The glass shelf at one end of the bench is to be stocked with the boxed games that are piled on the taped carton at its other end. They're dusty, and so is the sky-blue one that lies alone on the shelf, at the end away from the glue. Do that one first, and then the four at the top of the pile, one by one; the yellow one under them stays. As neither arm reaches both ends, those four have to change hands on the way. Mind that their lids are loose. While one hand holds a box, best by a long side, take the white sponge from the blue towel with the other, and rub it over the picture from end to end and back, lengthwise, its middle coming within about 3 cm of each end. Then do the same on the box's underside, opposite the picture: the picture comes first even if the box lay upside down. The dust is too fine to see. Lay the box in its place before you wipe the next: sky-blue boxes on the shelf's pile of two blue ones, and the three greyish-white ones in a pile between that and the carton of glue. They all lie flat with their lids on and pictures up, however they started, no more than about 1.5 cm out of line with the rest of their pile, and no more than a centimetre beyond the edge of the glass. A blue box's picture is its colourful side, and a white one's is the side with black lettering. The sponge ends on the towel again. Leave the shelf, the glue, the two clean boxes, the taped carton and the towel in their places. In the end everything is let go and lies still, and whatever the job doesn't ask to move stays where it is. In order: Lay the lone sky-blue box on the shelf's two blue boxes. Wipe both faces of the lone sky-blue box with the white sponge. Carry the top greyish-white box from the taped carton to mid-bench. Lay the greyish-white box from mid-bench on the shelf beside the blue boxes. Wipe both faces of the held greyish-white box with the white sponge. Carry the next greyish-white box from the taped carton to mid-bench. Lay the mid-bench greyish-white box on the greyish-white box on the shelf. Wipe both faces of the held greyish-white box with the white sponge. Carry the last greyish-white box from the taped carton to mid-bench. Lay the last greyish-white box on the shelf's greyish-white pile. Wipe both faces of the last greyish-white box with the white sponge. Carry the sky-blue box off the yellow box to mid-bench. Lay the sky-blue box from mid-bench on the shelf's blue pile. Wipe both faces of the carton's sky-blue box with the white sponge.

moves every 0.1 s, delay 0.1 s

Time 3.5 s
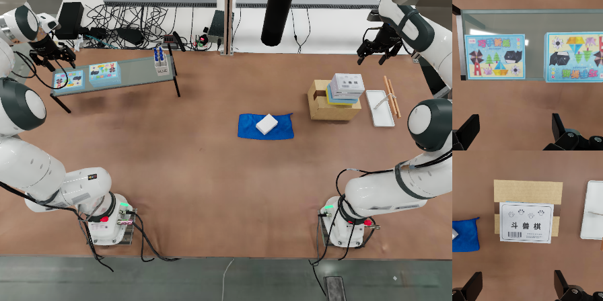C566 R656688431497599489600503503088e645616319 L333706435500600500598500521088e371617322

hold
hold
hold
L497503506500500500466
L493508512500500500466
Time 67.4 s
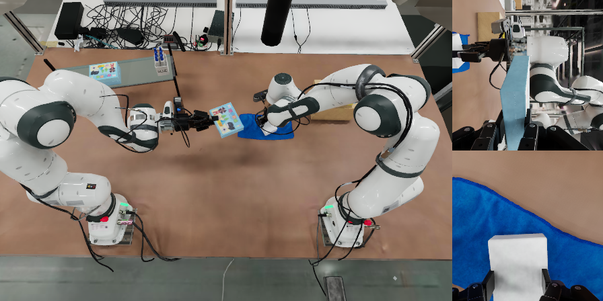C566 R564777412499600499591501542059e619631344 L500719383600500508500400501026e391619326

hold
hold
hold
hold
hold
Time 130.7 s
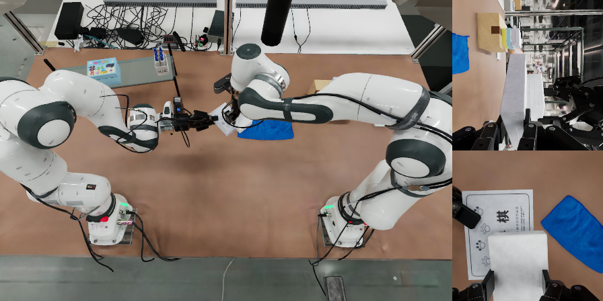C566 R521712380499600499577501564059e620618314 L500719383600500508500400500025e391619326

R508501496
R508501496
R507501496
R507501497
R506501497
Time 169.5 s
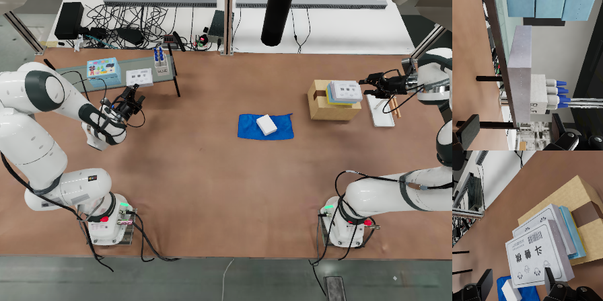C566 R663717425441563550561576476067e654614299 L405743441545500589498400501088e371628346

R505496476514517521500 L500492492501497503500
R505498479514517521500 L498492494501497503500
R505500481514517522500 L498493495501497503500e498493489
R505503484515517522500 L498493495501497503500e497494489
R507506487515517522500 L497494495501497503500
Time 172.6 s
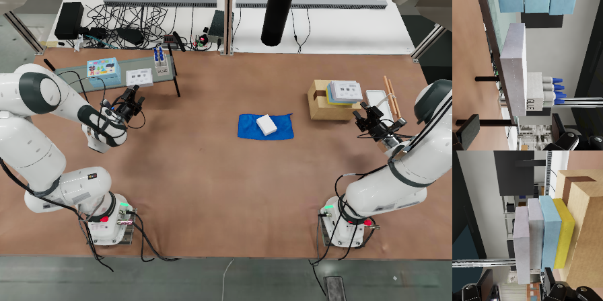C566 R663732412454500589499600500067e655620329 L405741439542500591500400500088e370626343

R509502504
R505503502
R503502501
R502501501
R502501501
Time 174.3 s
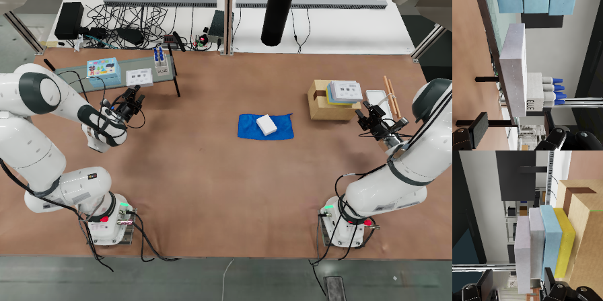C566 R666732414457499590499600501067e655621331 L405741439542500591500400500064e370626342

R485503520 L500499503500500500460
R485505519 L500500503500500500460
R488505517 L500500503500500500464
R490505516 L500501502500500499480
R491505515 L500501502500500499491
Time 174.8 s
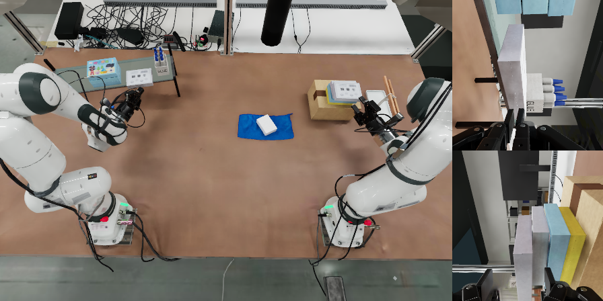C566 R662732420457498590500600503067e653622334 L405741440542500591501400500001e370626342

R492504513497499500500 L500501502
R493504512497499500500 L500502502
R493504511497499501500 L500502503
R494504510497499501500 L500502503
R494504508497499501500 L500503504
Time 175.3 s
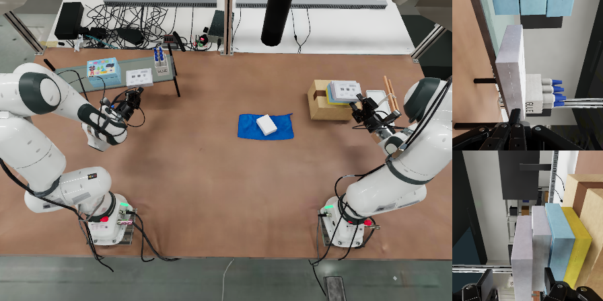C566 R661732424457498590501600503067e652622335 L405741440542500591501400500000e370626342

R496504506497499501500 L501503504e493503503
R496504505497499501500 L501504504e492503504
R497504504497499501500 L500504504
R496503504497499501500 L499504503
R496503504497499502500 L499505502
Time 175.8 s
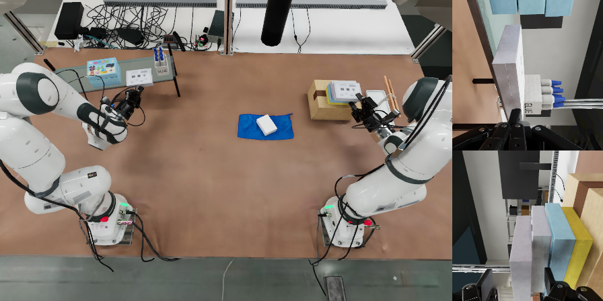C566 R661732424456498590501600503067e651623335 L405740441542500591500400500000e369626342

R496503504497500502500 L500506501
R496503504497500502500 L501506501
R496503503497499501500 L501506501
R496503503497499501500 L501506501
R496503503497499501500 L501506501
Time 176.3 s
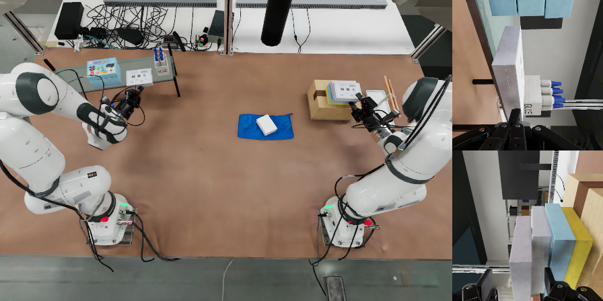C566 R661732425457498590501600503067e651623336 L405740442542500591500400500000e369626342

R496503503497499501500 L501506501
R496503503497499501500 L500506501
R496503503497499501500 L500505501
R497502503497499501500 L500504501
R498500502 L501502501
hold
R501498499
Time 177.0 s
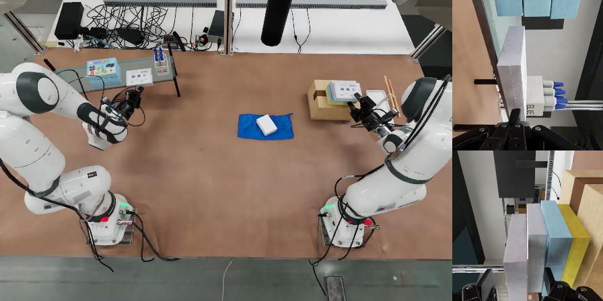C566 R660733425455500589500600500067e650623336 L405741442542500591500400501000e369627343

R501498499
R501497499
R501497499
R501497499
R501497499
R501497499
R501497499
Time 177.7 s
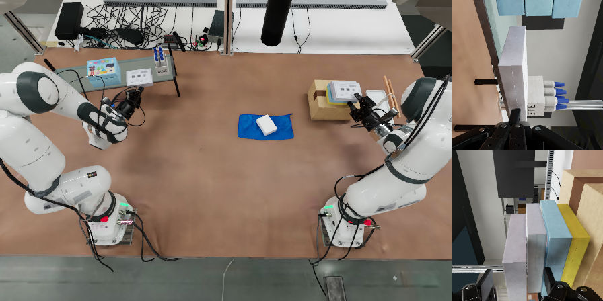C566 R660733426455500589500600500067e650623336 L405742442542501591500400501000e368627343

R501497499
R501497499
R501497499
R500497499
R500497499
R499497499
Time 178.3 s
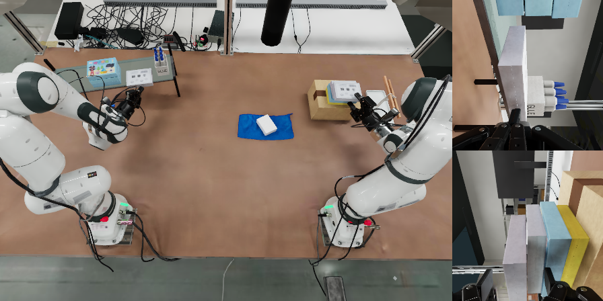C566 R660733426456501590500600499067e650623336 L405741442542500591500400500000e368627344

R499498499
R499498499
R499498499
R499498499501500501460 L499500501
R499498499501500501460 L499500503
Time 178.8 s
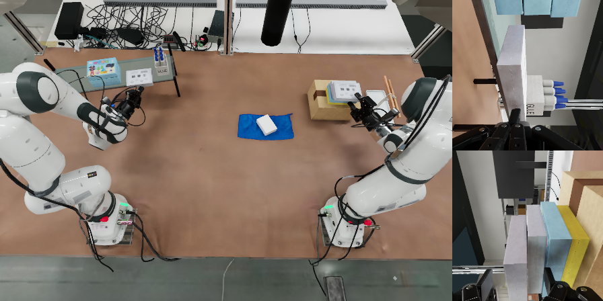C566 R660733426456500590500600500067e650623336 L405741442542500591500400500000e368627344

R499498499501500500460 L498500509
R499498499501500500460 L497500514
R499498499501500500465 L496500518
R499498499501500500472 L496502519
R499498499501500500475 L496504517
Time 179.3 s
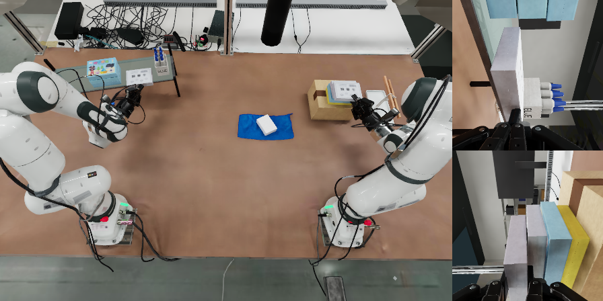C566 R660733426456500590500600500025e650623336 L405740445542498591500400498000e368627344

R499498499501500500475 L496505515
R499498499501500500475 L496505513497500500500
R499498499 L496505513497500500500
R499498499 L496505512497500500500
R499498499 L497505511497500500500
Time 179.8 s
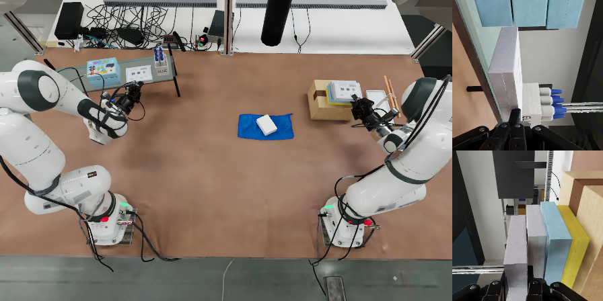C566 R660733426456500590500600500025e650623335 L404740449542498591500400497000e367629346

R499498499 L497505511496500500500
R499498499 L497505508496501499500
L498505506496501499500e496501501
L498505505497500499500
L498505504497500499500
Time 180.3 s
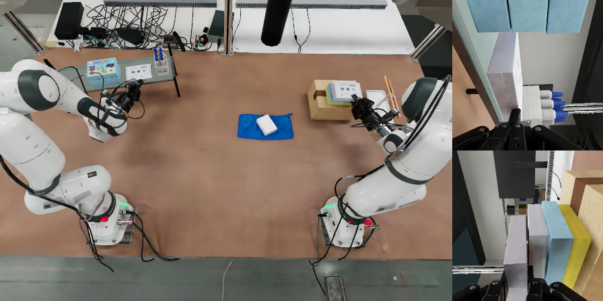C566 R660733425456500590500600500025e650622335 L403740451542498591501400497000e367629346

L499505503497500499500
L500505503497500499500
L500505503497500499500
L500505503497500499500
L500505503497500499500
L500505503497500499500
L500505503497500499500
L500505503497500500500
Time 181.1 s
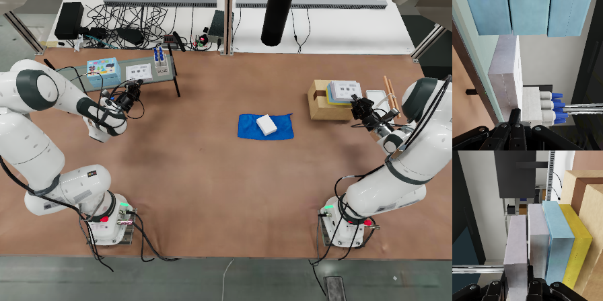C566 R660733425456500590500600500025e650622335 L403740452542498591500400498000e366629346

L500505502497500500500
L499504501
hold
hold
L500498501
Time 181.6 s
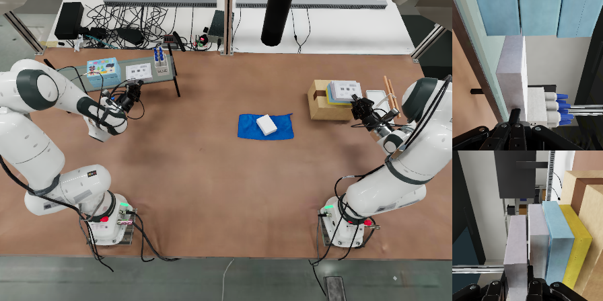C566 R660733425456500590500600500025e651622335 L403742452542501591501400500000e366629347

L500497501
L500497501
L500497500
L500497500
L500497500
L500498500
L500498500
R500495499 L502494494
R500490499 L503491488
R495480497500499500490 L513485478500502499500
R490471495499497500490 L521479469500505499500
R489471494499497500490 L520476468500505500500
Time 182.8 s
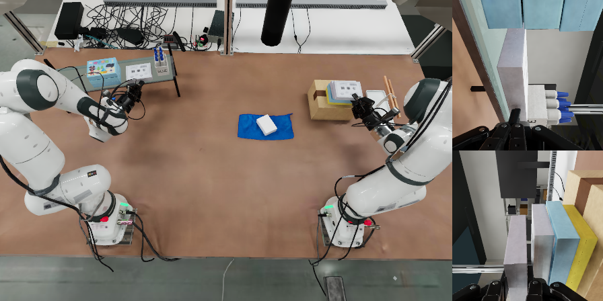C566 R659731426455499589500600501025e651621332 L405742451544501590500400501000e366629346

R479472493499495501490 L527474471501508500500
R468477493499493502490 L535474475501511501500
R459484493498490502490 L542477478501514501500
R452491494497488502490 L546481481501516501500
R448497495497486502490 L548484482500517501500
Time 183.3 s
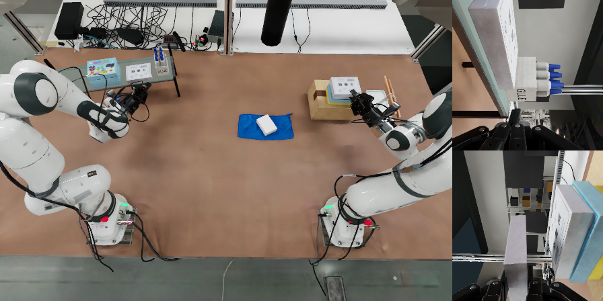C566 R649721424448498585501600503025e653616318 L419736443556500583499400500000e370625342

R446500495496486501490 L549485485500517501500
R458503497496489501490 L538487490500513501500
R459503496496488501490 L537487490500513501500
R457502495496487501490 L538487489500514501500
R453502494496486501490 L542487487500516501500
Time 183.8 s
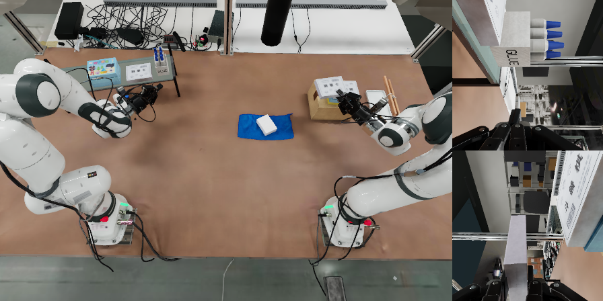C566 R634721422437498578501600503025e652616317 L432734440569500573499400501000e372625341

R461501496496488501490 L534489489500513501500
R459500496497487501490 L535490488500514501500
R457500495497486501490 L536491486500515501500
R452500495497485501490 L539491484500517500500
R461500497496487501490 L532492487500513500500
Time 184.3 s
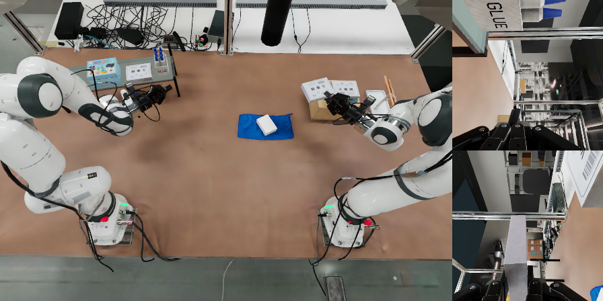C566 R619721419427498568500600503025e650616317 L445731435581500559500400500000e373625341

R459502496496486500490 L532494486500513500500
R458502495496485500490 L533495484500514500500
R453503494496484500490 L537495482499516500500
R461504496496486500490 L530496487499513500500
R459506495496485500490 L530496486499514500500
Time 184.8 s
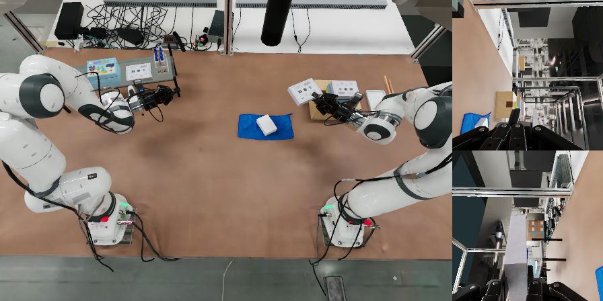C566 R604719416417498556500600504025e648616318 L455728430590500543500400500000e375625342

R457507494496484500490 L530497484500515500500
R452509493495483500490 L532496481500516500500
R460511495495485499490 L527497485500513500500
R458513494495484499490 L527495484499514499500
R457512493495483499490 L527495481499515499500
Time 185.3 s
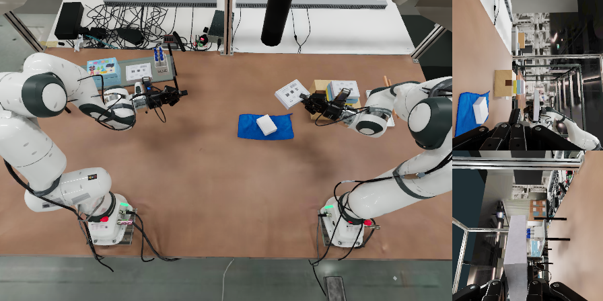C566 R589717413410497543499600504025e645616320 L464727424596501527501400500000e376626344

R453512491495481499490 L528494479499517499500
R461512494495484499490 L523494483500513499500
R459513493495484498490 L523492482500514498500
R457513491495483498490 L523492479499516498500
R452512488495481498490 L525491475499518498500
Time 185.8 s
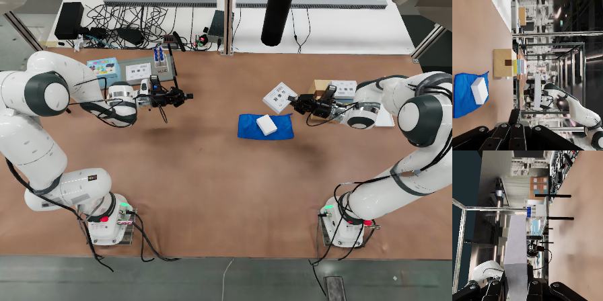C566 R575717409404497527499600504025e640618325 L471726418599502510503400500000e377627345

R462512492495484498490 L520492482499514497500
R461513491495483498490 L520492481499514497500
R459513490495482498490 L519491478499516497500
R455513488495480498490 L520491475499518498500
R450513486495479498490 L520490475499520498500
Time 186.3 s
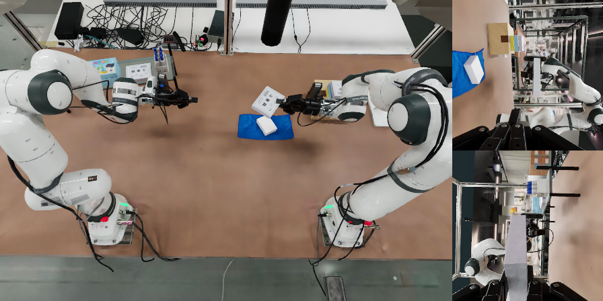C566 R562717404400498509498600504025e635619329 L477724411600502492502400499000e377629348

R448514485495477497490 L519489474499520498500
R451515486495478497490 L518490476498520498500
R451515486495478497490 L516490476498520498500
R451515485495477497490 L514490477498520498500
R455515486495479497490 L512491479498518497500
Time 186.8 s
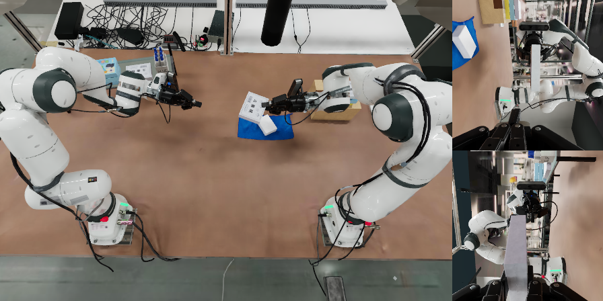C566 R543716397402498483497600504025e627624335 L482721402594503467503400499000e379632352

R453516486495478496490 L510492483498515497500
R453516486496477496490 L508493486498512498500
R456516487496479496490 L507494488498510498500
R460516489496480496490 L506494490498508498500
R465517491496482496490 L505494491498506498500
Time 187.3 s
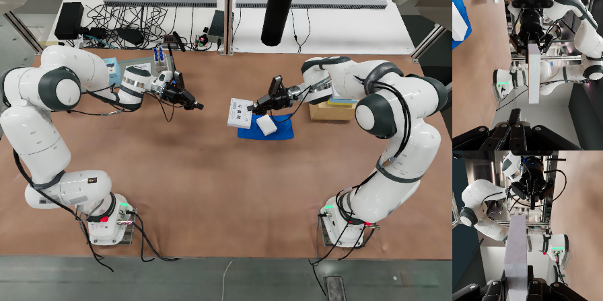C566 R530715392407498462497600504025e621628341 L483720399590502456502400499000e379634355

R470517492496484496490 L505495492498504498500
R475517494496487496490 L504496492498503499500
R478517494496488496490 L504496492499503499500
R482517494496490495490 L504496492499503499500
R484516494496491495490 L504496492499503499500
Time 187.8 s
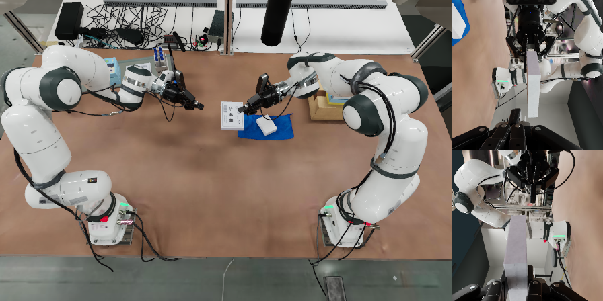C566 R521715390413498450496600503025e615634345 L483720399589502455501400499000e379635355

R485516494496491495490 L504496492499503499500
R485515494496491496490 L504496492499503499500
R485516493496491496490 L503496493499503499500
R486517494496492495490 L502497496
R489517495496494495490 L500498499
